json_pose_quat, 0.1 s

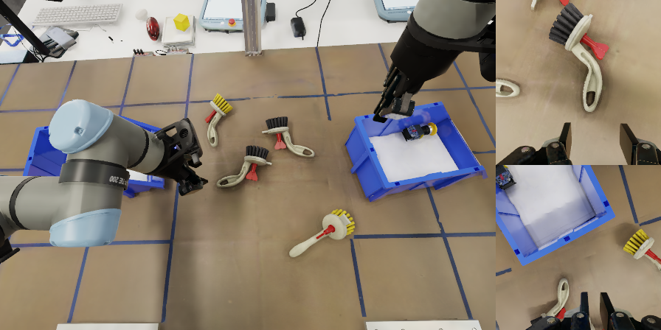R 488 -237 312, -4 0 -100, -94 33 4, 14. L 458 136 136, 14 -32 -94, -94 -35 -2, 48. Camera 227 -10 687, 41 4 -91, -2 -100 -6
{"right": {"position": [0.488, -0.237, 0.312], "rotation": [0.014, 0.579, -0.815, -0.013], "gripper": 0.014}, "left": {"position": [0.458, 0.136, 0.136], "rotation": [0.090, 0.807, -0.564, 0.151], "gripper": 0.048}}

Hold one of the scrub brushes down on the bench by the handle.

{"right": {"position": [0.488, -0.236, 0.314], "rotation": [0.009, 0.332, -0.943, -0.004]}, "left": {"position": [0.461, 0.118, 0.103], "rotation": [0.091, 0.747, -0.634, 0.177]}}
